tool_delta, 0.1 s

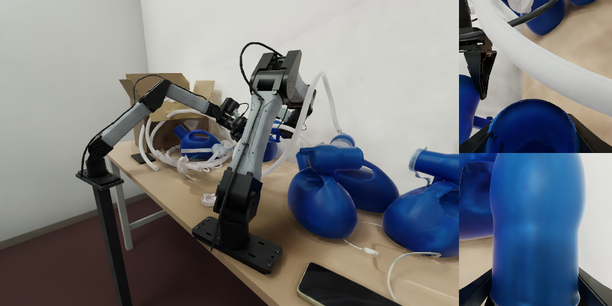R 255 190 901, -7 60 80, 59 -62 52, 55. L 104 208 881, 78 37 -50, -60 65 -46, 52. Camera 333, 0 30 95, 100 0 0

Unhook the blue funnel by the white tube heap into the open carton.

R499504480499497498459 L500500500500500500459
